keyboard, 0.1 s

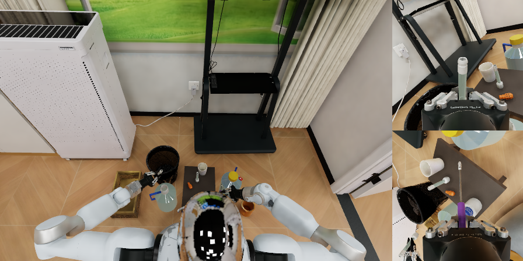R 171 1182 477, -61 73 31, 32 58 -74, 16. L -188 1177 611, 61 38 70, 58 38 -72, 15. Camera 1549, 2 78 63, 100 -2 0

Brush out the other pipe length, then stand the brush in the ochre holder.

R> d20 f6 w3 k2 e5 j2 x16 L> a5 r3 s8 k3 q2 l3 x15
